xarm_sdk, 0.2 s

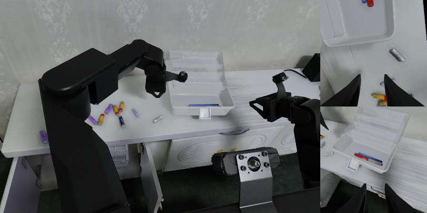R 507 -286 516, 77 28 -57, 34 -94 0, 29. L 664 9 439, 16 -22 -96, -95 24 -21, 37. Base. Camera 81 193 1022, 64 -22 -73, -20 -97 12
right.set_servo_cartesian([507.0, -286.3, 516.3, 179.8, -55.1, 20.0])
right.set_gripper_position(248)
left.set_servo_cartesian([663.6, 8.6, 439.2, -167.8, -9.7, -106.4])
left.set_gripper_position(311)
base.move(0.0, 0.0, 0.0)

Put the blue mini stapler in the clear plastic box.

right.set_gripper_position(254)
left.set_servo_cartesian([677.2, 60.1, 443.0, -168.0, -9.7, -109.0])
left.set_gripper_position(320)
